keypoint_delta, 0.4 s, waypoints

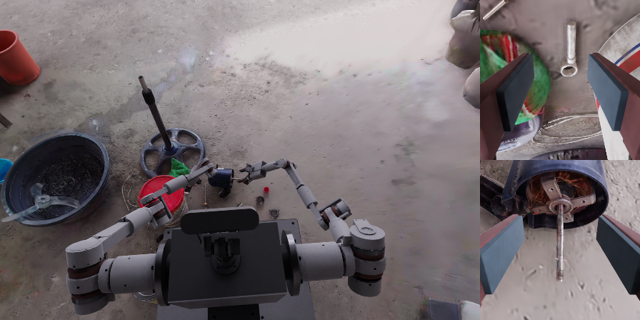R -31 1391 726, -67 72 16, 17 -6 98, 58. L -346 1438 684, -45 89 -1, -13 -7 -99, 42. Camera 1502, -2 86 51, 100 2 0

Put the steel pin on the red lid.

R500500500499500496501500505 L491520492499497508490496481
